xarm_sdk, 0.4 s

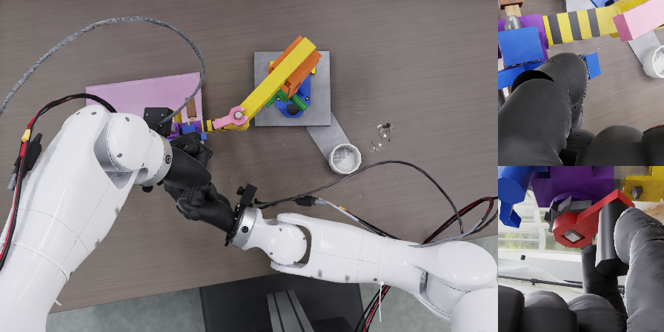R 449 162 188, 88 26 -40, -1 -83 -56, 15, tips 15 -129 192, 16 -157 188, -2 -123 118, 10 -123 107, 23 -120 99. L 471 135 271, 58 -7 -81, -65 -64 -41, 0, tips -3 139 185, -14 143 186, -27 122 117, -12 121 111, 6 120 104. Camera 347 50 1167, 8 -1 -100, -16 -99 0
right.set_servo_cartesian([448.7, 162.5, 187.6, -125.2, -46.7, -46.4])
right.set_gripper_position(133)
right.move_thumb(15.1, -129.3, 191.8)
right.move_index(15.7, -157.4, 187.8)
right.move_middle(-2.5, -122.6, 118.2)
right.move_ring(10.1, -123.0, 107.3)
right.move_little(23.4, -120.4, 98.9)
left.set_servo_cartesian([471.0, 134.6, 270.8, -153.0, -24.4, -57.5])
left.set_gripper_position(0)
left.move_thumb(-3.3, 138.7, 185.4)
left.move_index(-13.8, 143.1, 185.7)
left.move_middle(-27.4, 122.2, 116.5)
left.move_ring(-11.8, 120.6, 111.4)
left.move_little(6.1, 119.5, 103.6)

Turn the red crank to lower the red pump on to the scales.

right.set_servo_cartesian([448.8, 162.4, 187.7, -125.3, -46.7, -46.3])
right.set_gripper_position(0)
right.move_thumb(14.9, -129.1, 192.0)
right.move_index(15.4, -158.1, 188.2)
right.move_little(23.5, -120.3, 99.1)
left.set_servo_cartesian([471.1, 114.8, 263.9, -152.9, -24.4, -57.6])
left.move_index(-13.8, 143.2, 185.8)
left.move_middle(-27.5, 122.3, 116.4)
